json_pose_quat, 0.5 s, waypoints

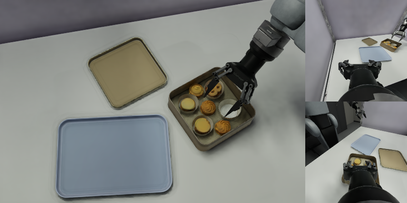R 501 -163 99, -37 62 -69, 86 50 0, 73. L 296 346 164, 78 -20 -60, -25 -97 1, 102. Camera 142 79 1005, 40 -8 -91, -20 -98 0
{"right": {"position": [0.501, -0.163, 0.099], "rotation": [0.341, -0.459, -0.797, -0.194], "gripper": 0.073}, "left": {"position": [0.296, 0.346, 0.164], "rotation": [0.060, 0.886, -0.109, 0.446], "gripper": 0.102}}

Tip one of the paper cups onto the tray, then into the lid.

{"right": {"position": [0.481, -0.131, 0.033], "gripper": 0.072}}
